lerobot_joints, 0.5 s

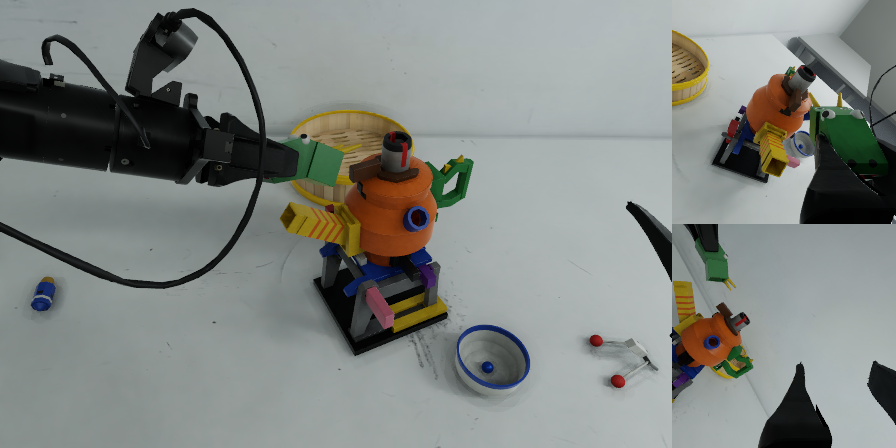R joints -1 39 -22 -54 -33 -6, 252 -201 337, 89 44 11, 14 -51 85, 56. L joints -7 90 -70 -73 59 64, 357 67 277, 31 -87 -39, -72 -48 49, 30. Camera 14 19 515, 74 -1 -67, 0 -100 1
{"right_j1.pos": -1.0, "right_j2.pos": 39.1, "right_j3.pos": -22.4, "right_j4.pos": -54.1, "right_j5.pos": -32.9, "right_j6.pos": -5.9, "right_grip.pos": 56, "left_j1.pos": -6.9, "left_j2.pos": 90.2, "left_j3.pos": -70.0, "left_j4.pos": -73.0, "left_j5.pos": 59.3, "left_j6.pos": 63.5, "left_grip.pos": 30}

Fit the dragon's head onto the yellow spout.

{"right_j1.pos": -1.0, "right_j2.pos": 39.0, "right_j3.pos": -22.4, "right_j4.pos": -54.1, "right_j5.pos": -32.9, "right_j6.pos": -5.9, "right_grip.pos": 57, "left_j1.pos": 0.7, "left_j2.pos": 86.8, "left_j3.pos": -61.1, "left_j4.pos": -73.6, "left_j5.pos": 60.4, "left_j6.pos": 92.6, "left_grip.pos": 19}
